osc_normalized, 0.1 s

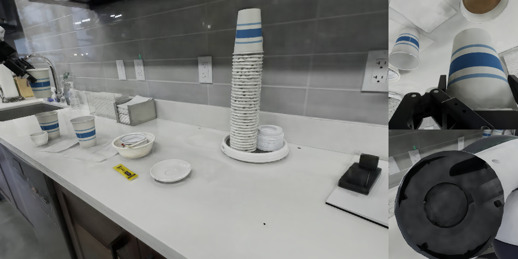R 469 478 264, 51 -32 -80, 56 83 3, 78. Camera 133 -581 337, 75 57 -34, 59 -80 -5

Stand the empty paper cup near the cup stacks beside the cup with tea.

[0.080, 0.031, -0.036, -0.008, 0.003, 0.050, -0.77]
